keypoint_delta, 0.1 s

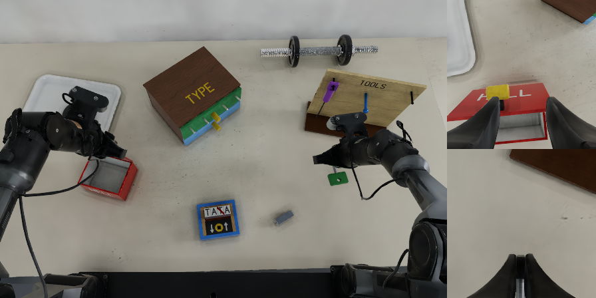R 283 783 306, -15 95 29, 98 9 20, 7. L -262 672 296, 10 94 32, 93 3 -37, 39. Camera 865, 0 92 38, 100 -1 0

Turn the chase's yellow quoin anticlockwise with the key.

R474491491489495506475498499 L514500484517490517513487530
